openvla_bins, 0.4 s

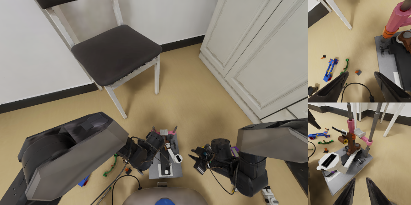R 186 251 569, -42 10 90, 63 -69 37, 22. L -80 251 545, -23 34 91, 97 13 20, 55. Camera 823, 0 -51 -86

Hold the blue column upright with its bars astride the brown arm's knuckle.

128 128 128 128 128 128 59 91 136 144 100 127 143 150
